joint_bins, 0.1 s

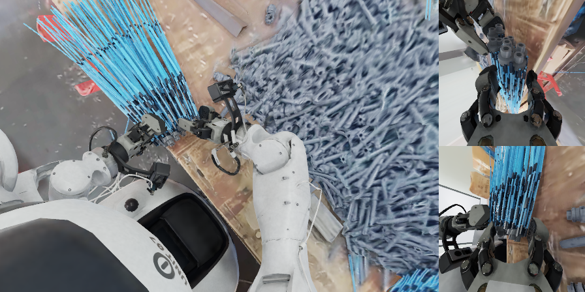R joints -40 -95 20 -43 -8 -39 50, 299 223 58, -37 84 -41, 71 -3 -70, 70. L joints 145 -83 -82 -125 172 -3 -16, 215 255 56, 83 9 -55, -55 -8 -83, 56. Camera 224 15 906, 10 13 -99, 78 -63 0

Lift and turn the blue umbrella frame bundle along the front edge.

130 122 128 143 128 116 126 122 124 135 134 130 124 128 117 87
